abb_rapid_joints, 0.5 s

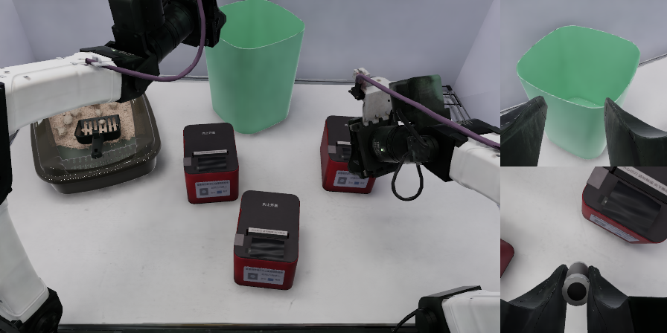R joints 15 62 44 -23 -6 -6, 292 -211 156, 69 30 -66, 40 -92 1, 18. L joints -27 95 74 25 0 0, 483 63 344, 89 -45 7, -45 -89 0, 47. Camera -243 3 699, 69 -2 -72, -1 -100 2
T_ROB_R: MoveAbsJ [15.3,62.4,43.6,-22.9,-6.4,-5.8], vmax, fine, tool0;
T_ROB_R: g_MoveTo 18.0;
T_ROB_L: MoveAbsJ [-27.4,95.2,74.4,24.7,0.1,-0.2], vmax, fine, tool0;
T_ROB_L: g_MoveTo 46.7;

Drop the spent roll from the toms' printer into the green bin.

T_ROB_R: MoveAbsJ [17.3,78.3,69.5,-25.1,-5.1,-4.0], vmax, fine, tool0;
T_ROB_R: g_MoveTo 0.0;
T_ROB_L: g_MoveTo 46.5;
